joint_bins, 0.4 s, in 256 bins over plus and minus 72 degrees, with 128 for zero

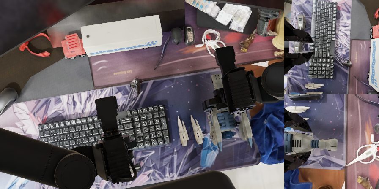R joints 104 -116 -73 -119 -142 25 -61, 303 -227 39, 1 1 -100, 0 -100 -1, 63. L joints -99 38 -132 -151 145 -32 73, 241 91 124, 21 1 -98, 4 -100 0, 29. Camera 167 36 1088, 19 -3 -98, -17 -99 0

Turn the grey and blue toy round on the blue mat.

128 128 128 128 128 128 128 67 128 128 128 128 128 128 128 69
